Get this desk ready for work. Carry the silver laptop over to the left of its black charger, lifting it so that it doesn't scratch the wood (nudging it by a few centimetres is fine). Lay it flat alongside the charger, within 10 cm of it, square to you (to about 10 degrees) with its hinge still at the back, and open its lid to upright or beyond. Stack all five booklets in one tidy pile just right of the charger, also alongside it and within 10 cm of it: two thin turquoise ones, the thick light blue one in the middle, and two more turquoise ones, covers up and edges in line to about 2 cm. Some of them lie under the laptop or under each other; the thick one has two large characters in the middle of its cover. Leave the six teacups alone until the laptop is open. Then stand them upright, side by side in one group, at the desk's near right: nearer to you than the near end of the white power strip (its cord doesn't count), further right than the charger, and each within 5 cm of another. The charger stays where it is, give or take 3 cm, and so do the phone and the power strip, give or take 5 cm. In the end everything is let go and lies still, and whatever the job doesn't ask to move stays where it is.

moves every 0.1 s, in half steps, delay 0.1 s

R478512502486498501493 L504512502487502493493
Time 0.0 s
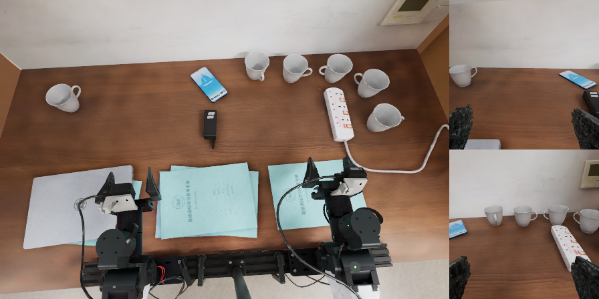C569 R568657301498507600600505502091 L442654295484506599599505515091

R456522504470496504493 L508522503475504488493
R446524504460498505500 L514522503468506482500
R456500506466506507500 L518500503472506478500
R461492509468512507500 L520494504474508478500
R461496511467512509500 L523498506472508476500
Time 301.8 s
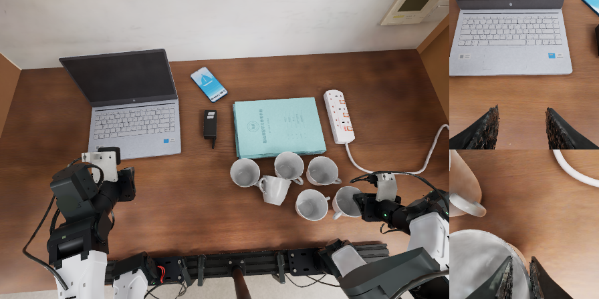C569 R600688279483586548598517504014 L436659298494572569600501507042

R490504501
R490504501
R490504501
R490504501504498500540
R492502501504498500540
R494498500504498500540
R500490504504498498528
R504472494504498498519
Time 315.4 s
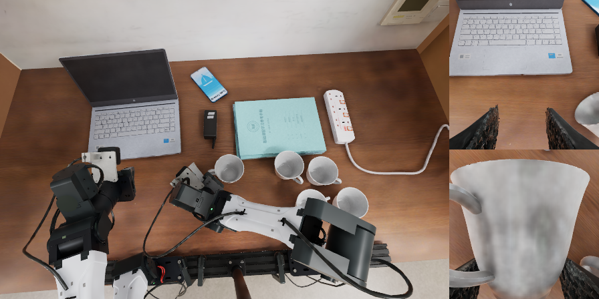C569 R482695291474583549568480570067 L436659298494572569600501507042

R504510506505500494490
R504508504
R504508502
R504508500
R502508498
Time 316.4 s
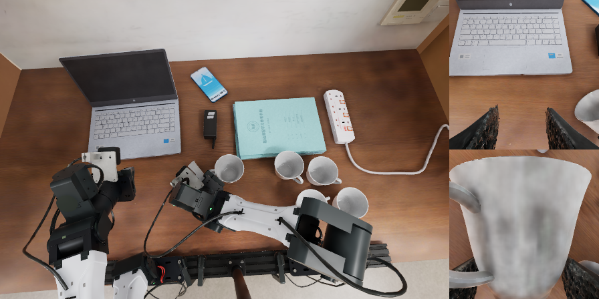C569 R483697292477583551567476570082 L436659298494572569600501507042

R505482490
R514466479
R522450468
R521422458501500508500
R510400451503500512500
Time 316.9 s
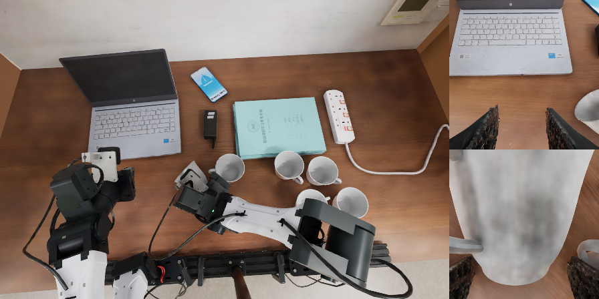C569 R488695289482585550565473571083 L436659298494572569600501507042

R511384457503502516500
R518378468503504518500
R527370490504504520500
R530362502504504520500
R523370506504502520500
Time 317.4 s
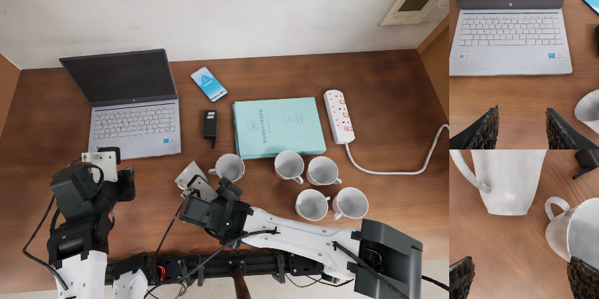C569 R497678282483586549564472571083 L436659298494572569600501507042

R515382511504502522500
R503416508504500520500
R494442502501498516500
R490458499501498514500
R488460499501498514500
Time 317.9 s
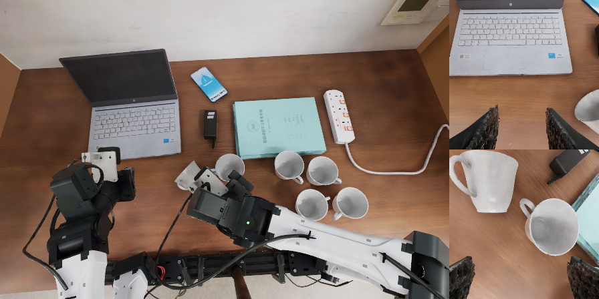C569 R500668283482584551566472570083 L436659298494572569600501507042

R488460499501498514500
R488460499501498514500
R490464499499498514500
R494476498499500510500
R498492498
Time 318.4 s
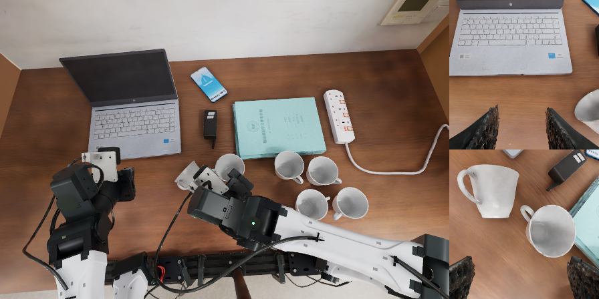C569 R499663283476582551568476570083 L436659298494572569600501507042

hold
hold
hold
hold
R503512510491496489460
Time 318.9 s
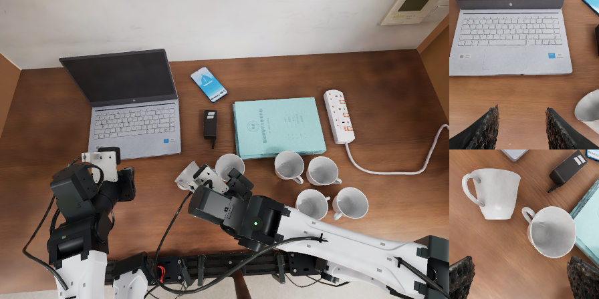C569 R499663283475583551567477570083 L436659298494572569600501507042

R503522518482492477460
R498532524475486470480
R494542521471480466500
R493544517469478466500
R491542517469478468500
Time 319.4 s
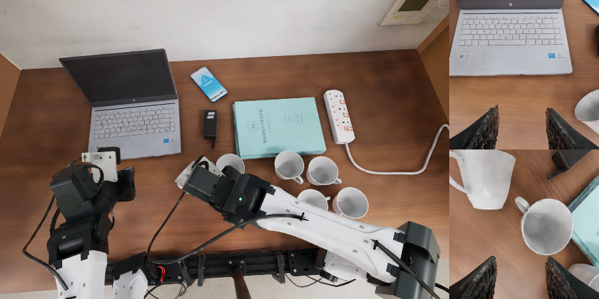C569 R501666288491593536560476576042 L436659298494572569600501507042

R493542519469478468500
R495544518469478468500
R495560518474480474500
R497570516480484482500
R501562508487488487500
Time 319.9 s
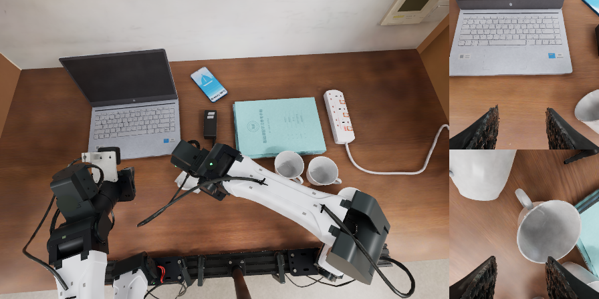C569 R501673293507598519548480585042 L436659298494572569600501507042

R500556506491490493500
R500552504496494496500
R508560499493496493500
R517560493491496489500
R517558491491496489500
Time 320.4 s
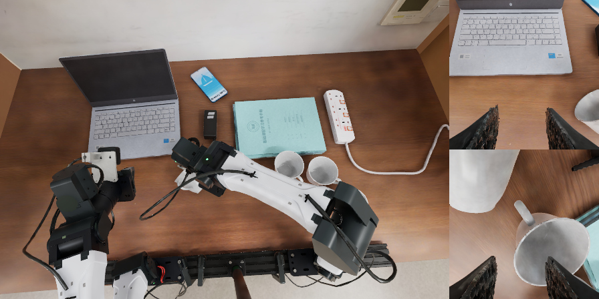C569 R500678295505598519546481587042 L436659298494572569600501507042

R515554493493496491500
R515552493493498491500
R517554491491498491500
R517554491491498491500
R515552491493498491500
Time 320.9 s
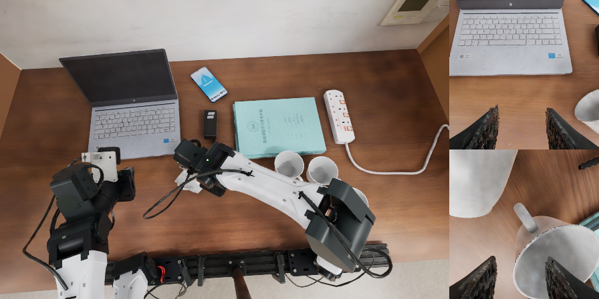C569 R500682296505598519546481587042 L436659298494572569600501507042

R515546491493498491500
R515542489493498491500
R515538489493496491500
R515536489493496491500
R515536489493498491500
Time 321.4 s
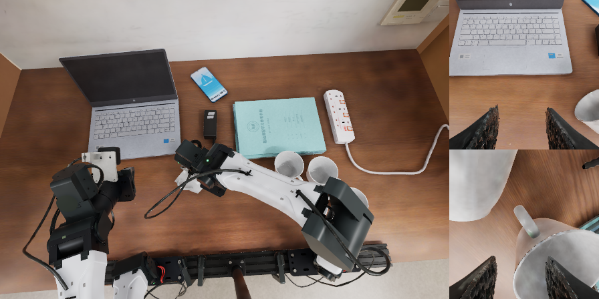C569 R500683296505598519546481587042 L436659298494572569600501507042

R515536489493498491500
R511530491493498493500
R508516495
R502504498
hold
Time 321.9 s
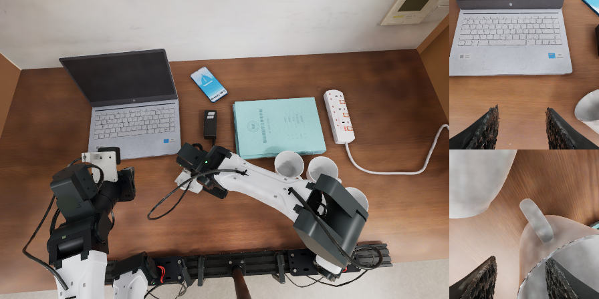C569 R502688295509598516544482588042 L436659298494572569600501507042

hold
R500500500500500500460
R500500500500500500460
R500500500500500500483
R500500500500500500494
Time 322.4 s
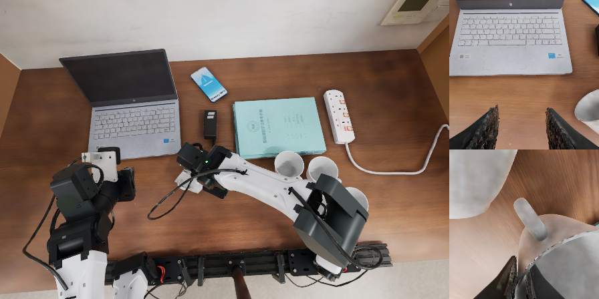C569 R502688295509598516544482588007 L436659298494572569600501507042

R500500500500500500494
R500500500500500500494
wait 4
R504476498 L519504511485500491500
R507452493 L536506519472498482500
R526452476500494502494 L544500529466496477500
R537452465505488508494 L541492533468490476500
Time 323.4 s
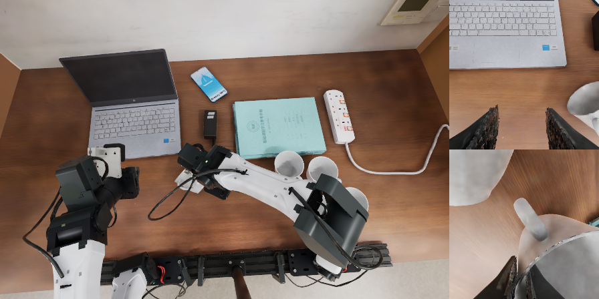C569 R505687292513598512543483589007 L440662299502583556600494506042

R530456472507488509493 L526486526481490484500
R532462469507486509494 L528486526483490483500
R539472461505486510494 L536492523476490480500
R535474465505488508494 L532492524481492484500
R533472463507486509494 L536496523478492480500
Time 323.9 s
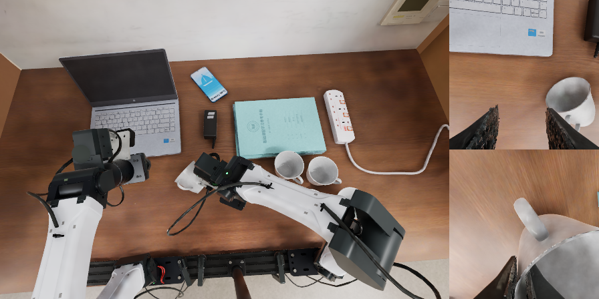C569 R517684284511599512538485591007 L446663304509592539598485512042

R537474459507484509493 L542496523474494476500
R531476463505486508494 L538496521480496480500
R531476463505484508493 L542500521478496478500
R541480457505484508494 L549500516474496474500
R533482463504486506494 L542500519480496478500
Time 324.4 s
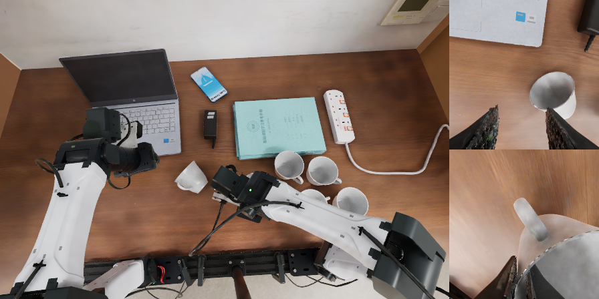C569 R526683276508599512531486594007 L452664307520596521595476519042

R535482463505484508493 L545504514478494478500
R543486456502484506494 L549504512474494474500
R537486461502486506494 L543504515478496478500
R522498474502488506494 L547510512474496476500
R515514481504490506494 L553512510470496474500
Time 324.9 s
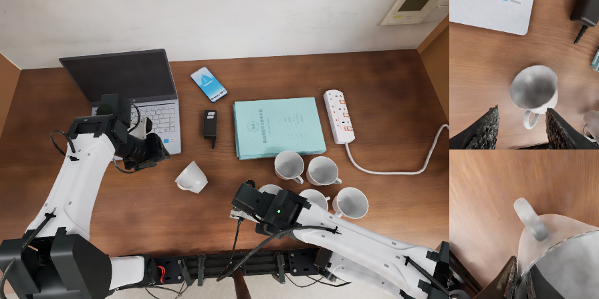C569 R535683268506599513524486596007 L459668309532595504591468527042

R509512487502492504493 L545508510478498478500
R500510494504494504494 L543508509478496478500
R490508503504496506493 L543504507480496480500
R492512503504496506493 L543506509480496480500
R496506500 L535504505483498483500
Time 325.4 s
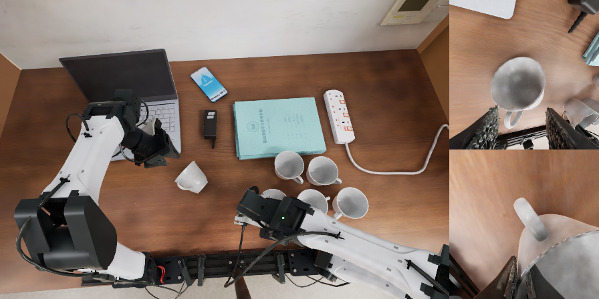C569 R537687266505599513522487597007 L465671310543590489586463535042

R496506500 L531502506485498485500
R498504498 L529500508489498485500
R498504498 L529502506487498485500
R498504498 L530502504487498487500
R498504498 L529502506487498487500
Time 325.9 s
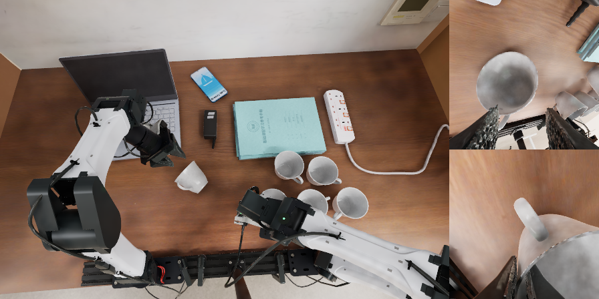C569 R536687266504599513522486597007 L468673311550585482583460540042

R498504498 L528502504487498487500
R498504498 L522500504491498491500
R498504498 L516496503495500492500
R498504498 L514494503
R498504498 L512494503
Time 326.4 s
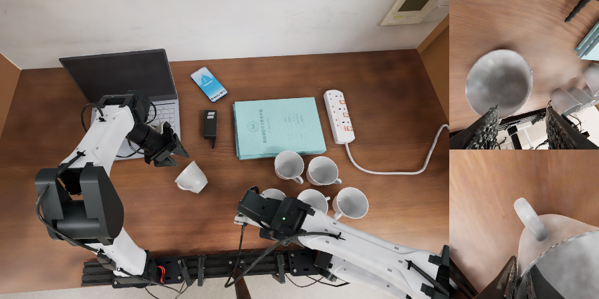C569 R536687266504599513522486597007 L470674311553582478581459543042

R498504498 L510496503
R498504498 L510496503
R498504498 L510496501
R498504498 L506498502
R498504498
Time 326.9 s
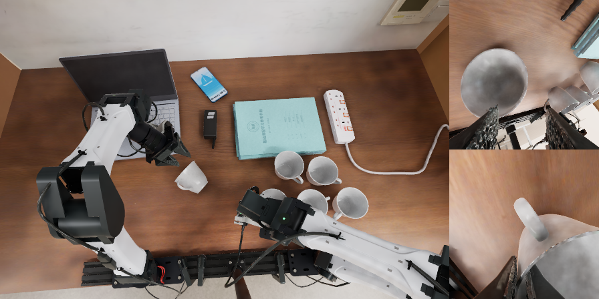C569 R536687266504599513522486597007 L472674311554581478580458542042

R498504498
R498504498
R498504498
R498504498
R498502498502498500535 L510516497498498502500
R498502498502498500535 L520532496496498502500
R498498498502498500522 L527546490492498503500
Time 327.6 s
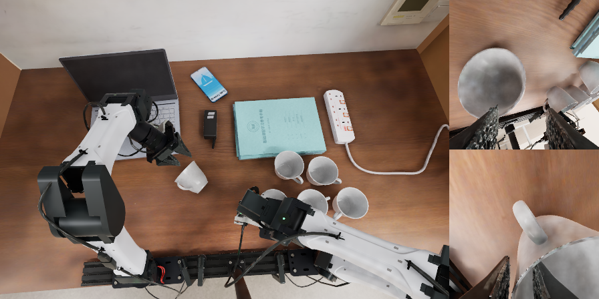C569 R536688266504599513521486597040 L473674312554581479580457542042

R498494500 L528554480488498503500
R498478498 L526554476490498503500
R498462496 L526550476492498503500
R492434497 L524548476492498503500
R478410504507502509500 L522548474492496501500
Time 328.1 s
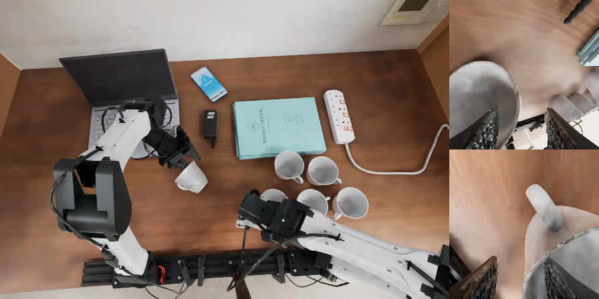C569 R539685264509599510519488598040 L479683311553582477581459542042

R473396518509504513500 L514536477492496501500
R476396526507504513500 L506522479492496501500
R480418526507504511500 L501514486
R495424537507510511500 L499512488
R510424543507516511500 L499512486
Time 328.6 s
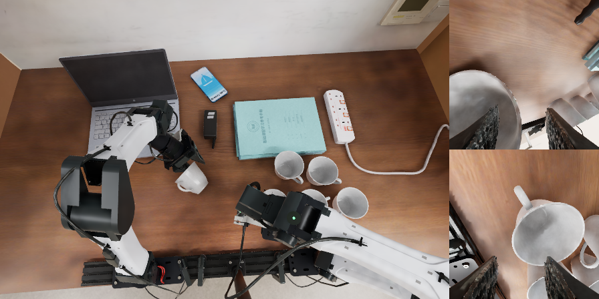C569 R537670267506599512521487597040 L481686310553581476581460543042

R507430542507516511500 L499512486
R518442545509524515500 L499508490
R534454549509534517500 L500504496
R547458554512542519500
R547456554512542519500
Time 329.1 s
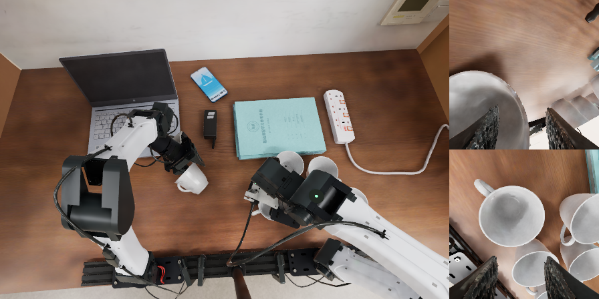C569 R544663276504599515542485589040 L481687308553581475580461545042

R544458553512542521500
R543460555514542521500
R544462553514542521500
R546462550514542521500
R550462548516542521500
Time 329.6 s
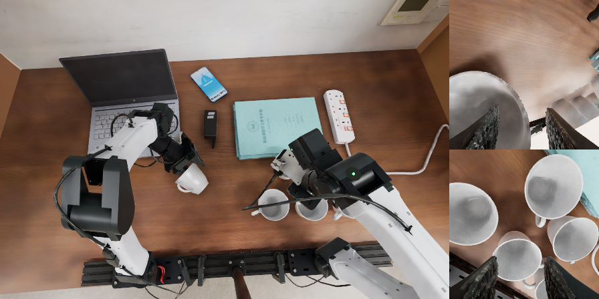C569 R555660285501598518571487570040 L481688308553581475580461545042

R550462546516542521500
R554464544516542519500
R554466544518544519500
R556468544516544519500
R558470542516544519500
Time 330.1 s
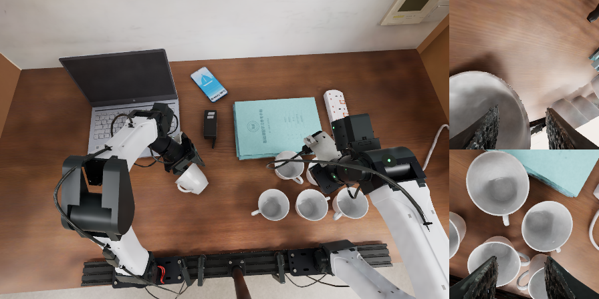C569 R568659292499597524590490543040 L481688308553581475580461545042

R537474531511530515500
R530474528511528513500
R528474530511528513500
R535472531513530511500
R526474526511524511500
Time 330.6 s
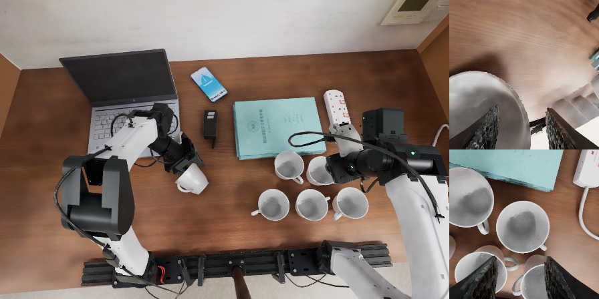C569 R576658296498596527597495524040 L481688308553581475580461545042

R520474524511520509500
R518474525511518509500
R518474523511518507500
R516474521511518507500
R516472521510516505500
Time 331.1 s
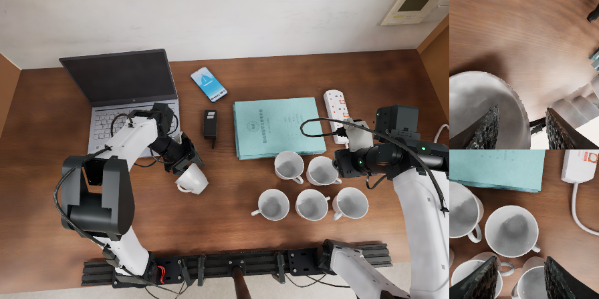C569 R580658298498596528599498514040 L481688308553581475580461545042

R516472523510516505500
R516474523510516505500
R512474519510512505500
R507474515508508503500
R503474514508506503500
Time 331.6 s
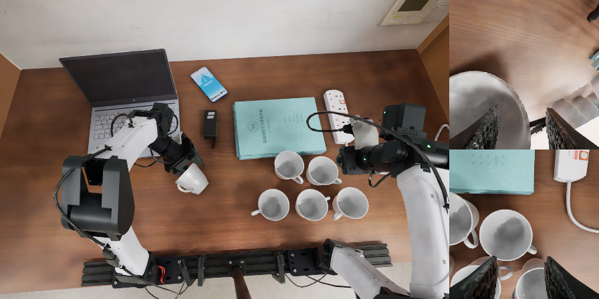C569 R582658299498596529600500508040 L481688308553581475580461545042

R503474514508506503500
R501474514508506503500
R503474514508506503500
R501482508506504502500
R500490502
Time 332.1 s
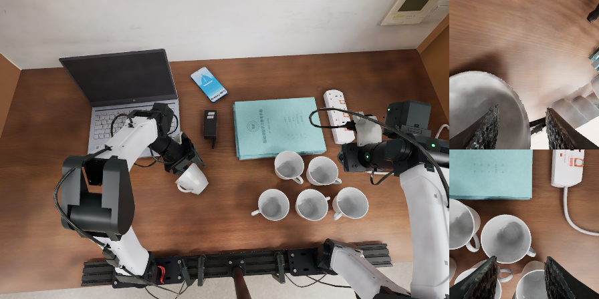C569 R582656301498595532600500506040 L481688308553581475580461545042

R500496500
R500496500
hold
hold
L500498500500500500460
L500498500500500500460
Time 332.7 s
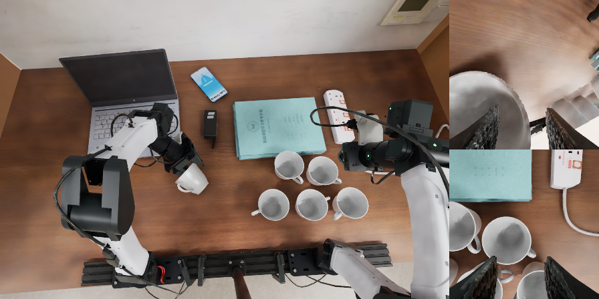C569 R582655301497594533600501506040 L481688308553581475580461545017

L500498500500500500484
L500502500500502500490
L500502500500502500490
L500502500500502500490
hold
